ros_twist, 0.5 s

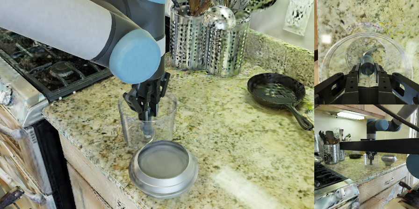R 461 43 78, 1 -1 -100, 98 17 0, 25. Camera 86 -433 552, 52 61 -60, 76 -64 0

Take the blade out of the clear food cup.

twist: {linear: {x: -0.002, y: 0.002, z: 0.163}, angular: {x: 0.00, y: 0.00, z: -0.01}}
gripper: {position: 0.010}
